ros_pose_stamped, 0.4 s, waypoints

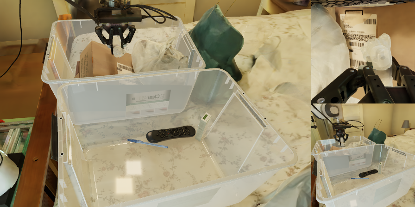R 402 345 186, -4 -5 -100, -100 -8 5, 32. Camera 458 -385 670, 8 68 -73, 99 -11 0
pose: {position: {x: 0.4021, y: 0.3454, z: 0.1864}, orientation: {x: 0.735, y: -0.677, z: 0.001, w: 0.034}}
gripper: {position: 0.0316}

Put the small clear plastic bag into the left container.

pose: {position: {x: 0.4060, y: 0.3540, z: 0.1824}, orientation: {x: 0.735, y: -0.678, z: 0.008, w: 0.010}}
gripper: {position: 0.0002}
